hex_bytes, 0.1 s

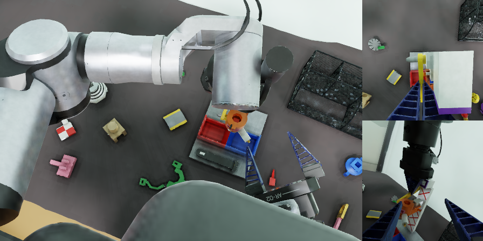R 169 665 182, -33 -15 93, 87 -42 24, 81. L 108 710 306, 13 95 29, 93 -1 -37, 7. Camera 892, 0 95 33, 100 0 0

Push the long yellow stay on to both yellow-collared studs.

89176584690C89A773348800800800800800800FFF
